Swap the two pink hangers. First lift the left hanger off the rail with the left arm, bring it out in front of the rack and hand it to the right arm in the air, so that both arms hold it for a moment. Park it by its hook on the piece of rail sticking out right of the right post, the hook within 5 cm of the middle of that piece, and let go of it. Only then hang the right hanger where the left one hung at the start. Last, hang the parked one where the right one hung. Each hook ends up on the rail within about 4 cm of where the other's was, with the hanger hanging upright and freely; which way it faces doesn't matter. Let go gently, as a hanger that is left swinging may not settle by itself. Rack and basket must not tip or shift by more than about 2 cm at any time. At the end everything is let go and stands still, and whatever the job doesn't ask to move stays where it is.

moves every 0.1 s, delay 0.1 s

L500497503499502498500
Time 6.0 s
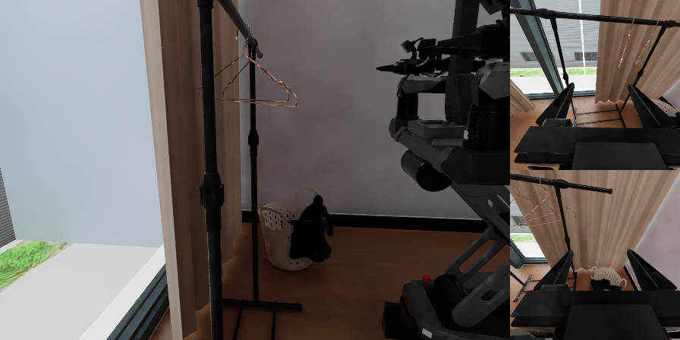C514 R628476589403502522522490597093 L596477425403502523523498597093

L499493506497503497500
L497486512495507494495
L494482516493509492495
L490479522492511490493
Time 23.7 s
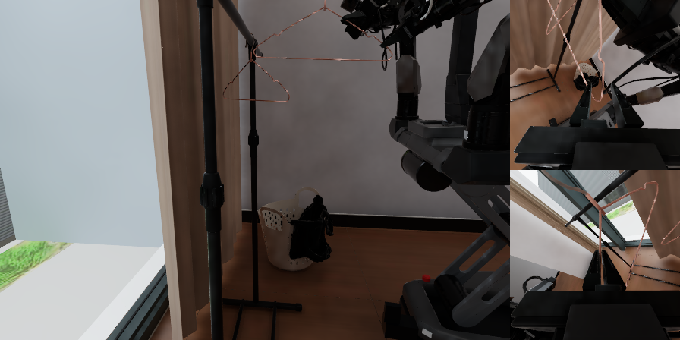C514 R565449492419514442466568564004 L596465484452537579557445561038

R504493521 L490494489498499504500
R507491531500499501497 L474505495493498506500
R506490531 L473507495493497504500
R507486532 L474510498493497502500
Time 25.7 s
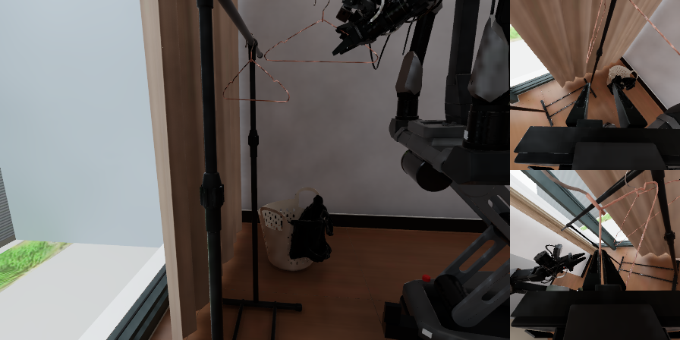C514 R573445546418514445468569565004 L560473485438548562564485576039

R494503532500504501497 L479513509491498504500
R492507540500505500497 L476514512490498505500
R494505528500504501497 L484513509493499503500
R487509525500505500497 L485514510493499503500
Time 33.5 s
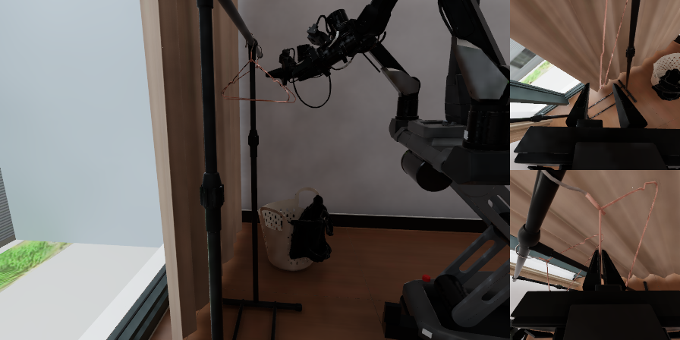C514 R511480597402511483495569573004 L534488505420549534554536576039

hold
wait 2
R501502499
R501504499
R502505499
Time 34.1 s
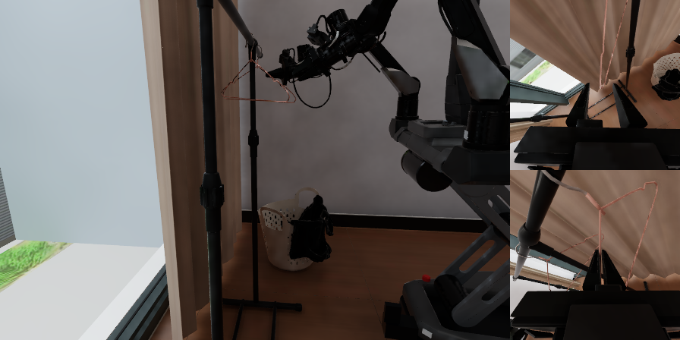C514 R511480596402511483495569573004 L534488505420549534554536576039

R502506499
R501504499499500499514
R500502499499500499507
hold
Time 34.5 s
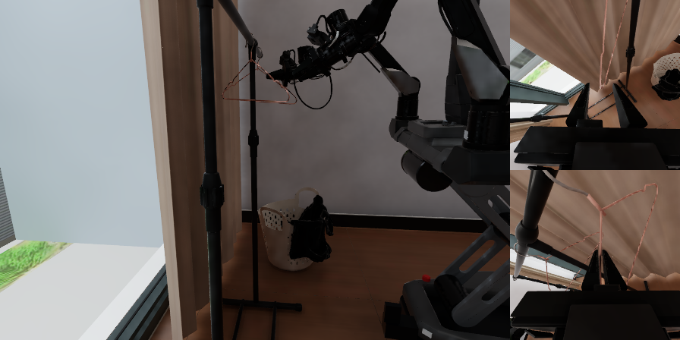C514 R512481596402511483495569572009 L534488505420549534554536576039

hold
hold
hold
hold
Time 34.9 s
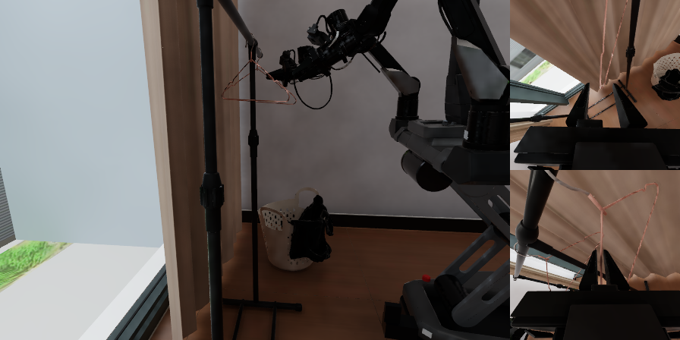C514 R512481596402511483495569572011 L534488505420549534554536576039

R500501500500500500518
R500501500500500500518
R500500500500500500511
hold
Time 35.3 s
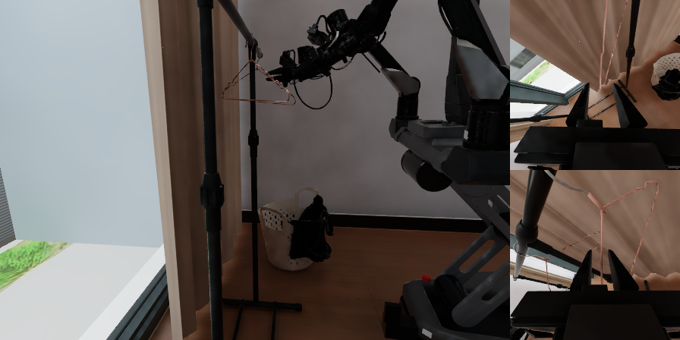C514 R512482596402512483495569572027 L534488505420549534554536576039

hold
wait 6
R506499501 L496502502
R511499502 L493504503
R521497504500500500511 L486509507500500500495
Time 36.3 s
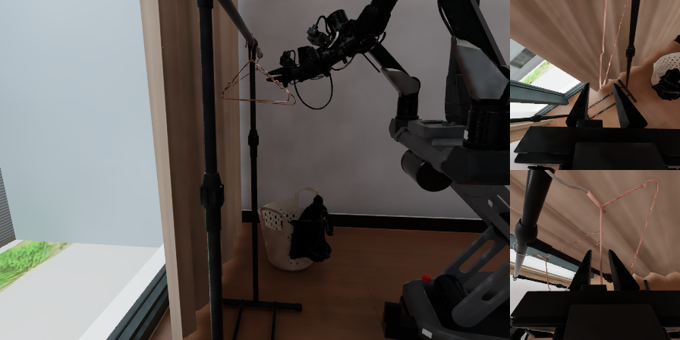C514 R513482596402512483496569572028 L534488505420550534554537576039

R525494505500500501511 L482511508500500500495
R524493506501500501507 L483511507
R517495505 L485510506500500500493
R511495503 L487508506500500500493
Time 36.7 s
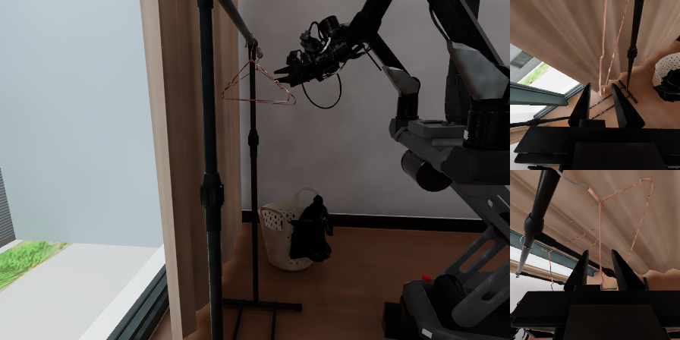C514 R520482596402512482496570572039 L529492507420550533555537575033

R508497502 L488507505
R506497503 L490506504
R505497503 L491505503
R504497503 L493503502
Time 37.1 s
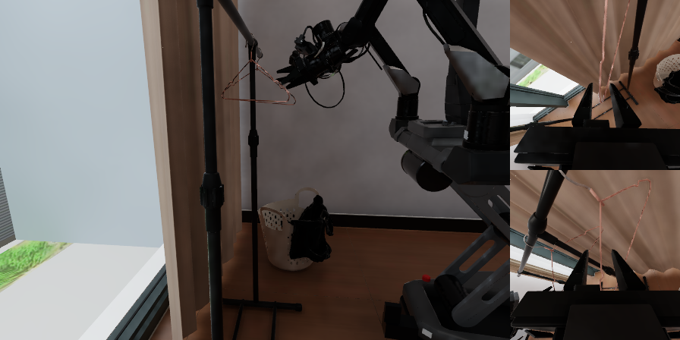C514 R523481597402512482496570572039 L525494509420550533554537575028

R503498502 L493503503
R502498502 L493503503
R502499501 L493504503
R501499501 L495503501500500500472
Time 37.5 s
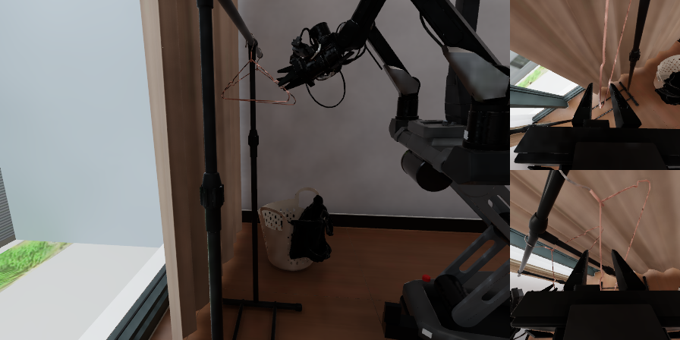C514 R524481597402512482496570572039 L522496510420549533554537576028

R501499502 L497501500500500500472
R501498502 L499499500500500500486
R501498502
R501499502
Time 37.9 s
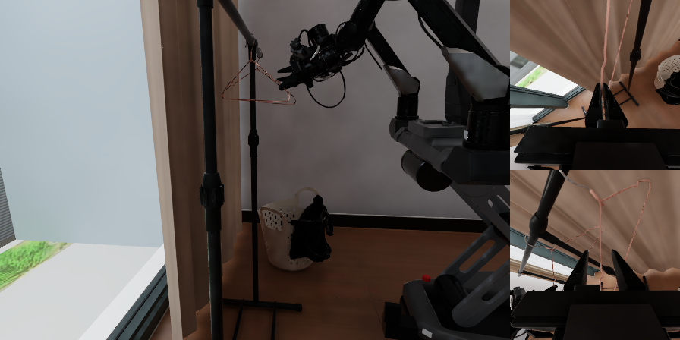C514 R524481597402512482496570572039 L522496510420550533554537576004

R501498502
R501499501
R501499502
R501499502
R501498502
R501498502
R501499501
R501498501
R501499502
R501499502
R501499501
R501499502
R501499502
R501499502
R501499501 L500496499
R501499501 L501491497
R501499501 L503487488500498500497
R501499501 L504484480501496500497
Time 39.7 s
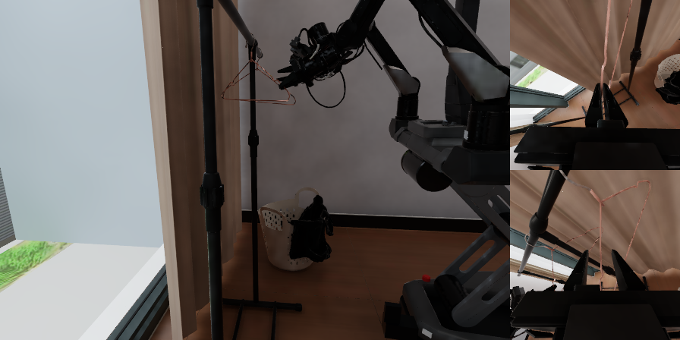C514 R524481597402512482495570572039 L522495510420551533555537575004

L505487470501492500497
L506490463502490500497
L506493466502491500497
L505493464502490501497
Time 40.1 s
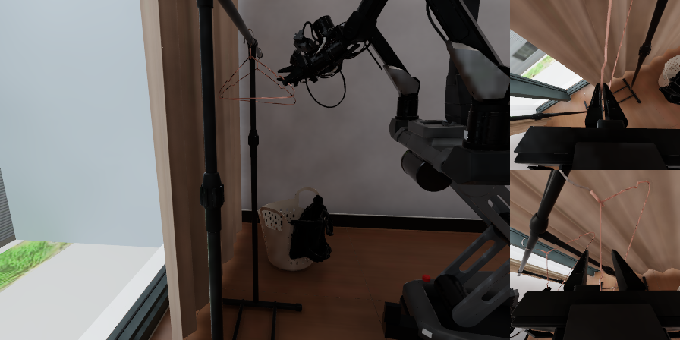C514 R524481597402512482495569572039 L524493499418552526548537580004

L505493465502490501497
L505493467501491501497
L504494478501494501497
L503494483502495501497
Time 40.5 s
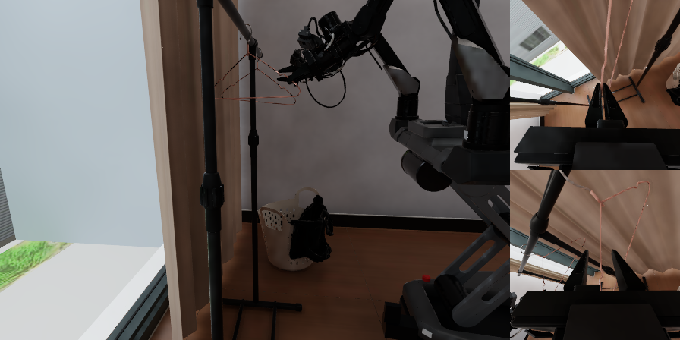C514 R524481597402512482495569572039 L527492486416552516539537585004

L502495484502495500497
L502496483502494500497
L502496486501495501497
L502497489501497501497
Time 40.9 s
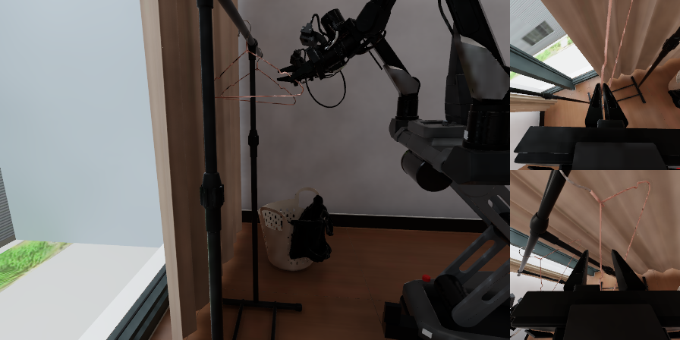C514 R524481597402512482495569572039 L528491481415552512534536587004

L501496490501497501497
L500496492501497501497
L499499494
L499502494
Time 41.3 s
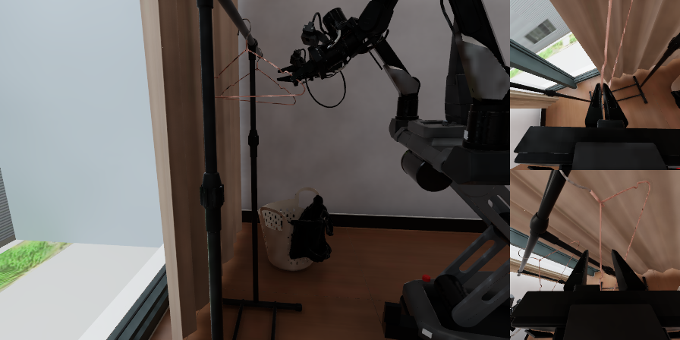C514 R524481597402512482495569572039 L528491478415552510532536588004

L498504494
L499502496
hold
hold
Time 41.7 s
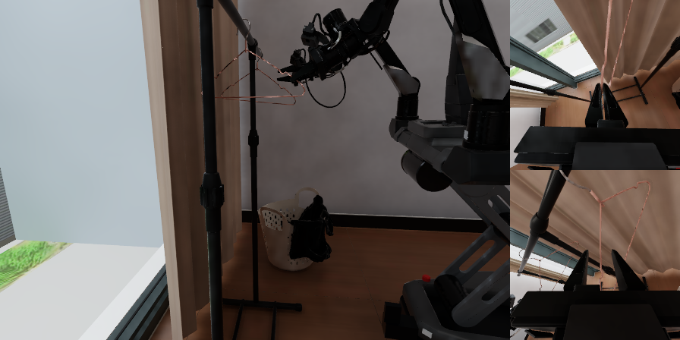C514 R524481597402512482495569572039 L528492477415551509531536588004

hold
hold
L499502500
L499504500
L499505500499500499497
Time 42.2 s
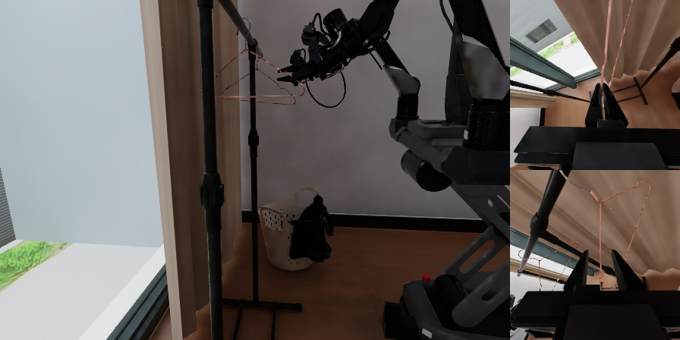C514 R524481597402512482495569572039 L528492477414550509531535588004

L500506500
L500504500499500499514
L499502501500500500506
L499501500
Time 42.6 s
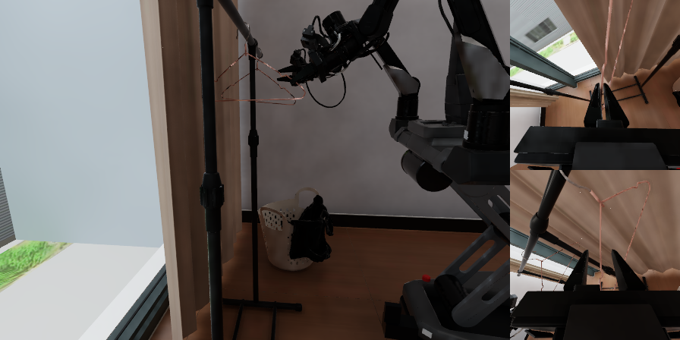C514 R524481597402512482495569572039 L528493477415552509531536588009

L500501500
hold
hold
hold
L500502500499500499520
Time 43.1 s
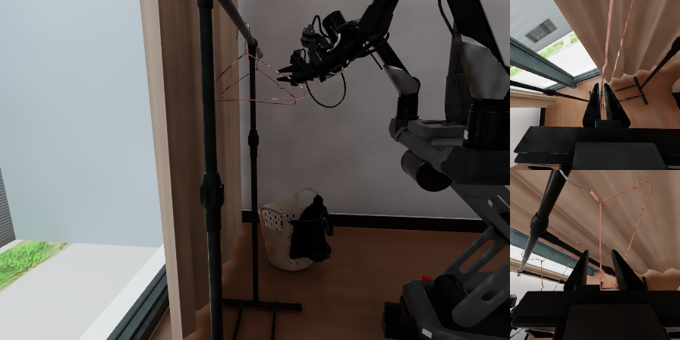C514 R524481597402512482495569572039 L527493477414551509531536588008

L500501500499500499520
L500501500500500500511
hold
hold
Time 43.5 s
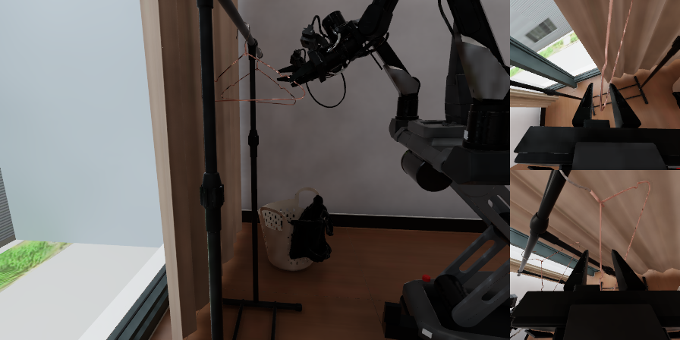C514 R524481597402512482495569572039 L527493477414551509531536588027

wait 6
R496500500 L503498500
R492501499 L507496499
R483502498500500500495 L516490499500500500505
R475505496501499499495 L523484498500500500505
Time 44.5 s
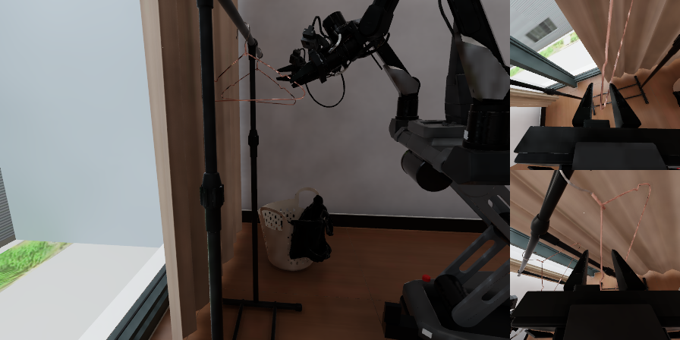C514 R522480598402511483495569572038 L529493476415552508530537588029

R472506496501499499491 L527479499501501501508
R475506495501499500494 L525479498501501501505
R480506496 L522482498
R486507496 L518484499
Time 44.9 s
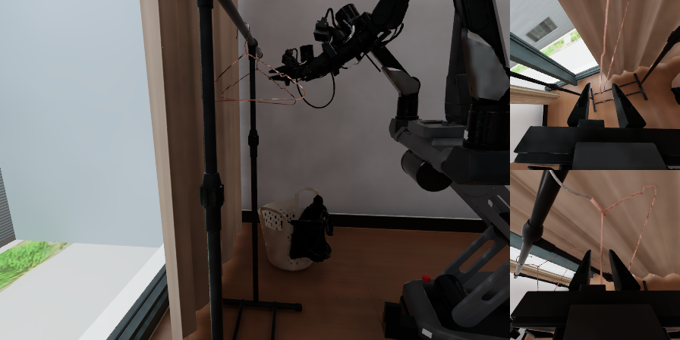C514 R513480597402511482494568573030 L538488475415552508531537588036

R491506497 L515487499
R494504497 L512489500
R495503498 L510492500
R496503497 L509493500
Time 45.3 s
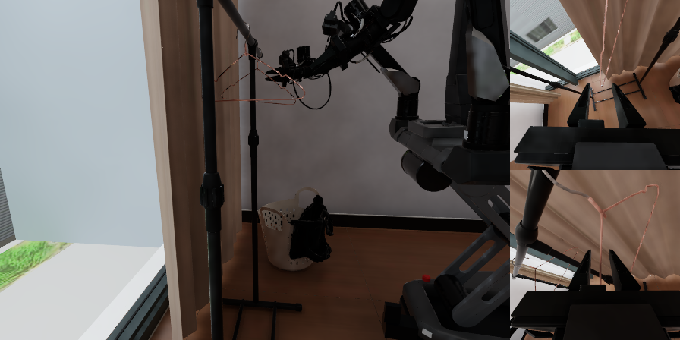C514 R511481597402511482494568573030 L542485475415552508531537588036

R496503498 L507494499
R497503498500500499471 L507493499501500500505
R498502498500500499471 L508493499501500500505
R498502498500500499484 L507494500
